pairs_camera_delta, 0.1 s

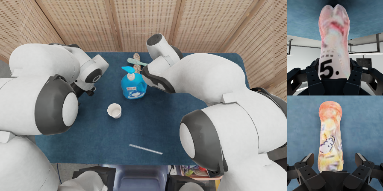R 159 -96 898, 36 40 84, -9 91 -39, 85. L -423 56 789, -70 71 10, 66 70 -28, 56. Camera 881, 1 -37 -93

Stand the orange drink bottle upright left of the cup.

R: position x=+12 y=+10 z=+42 rotation rx=+1.1 ry=-0.4 rz=+0.0 | L: rotation rx=-0.1 ry=+0.0 rz=+0.0 grip=-40
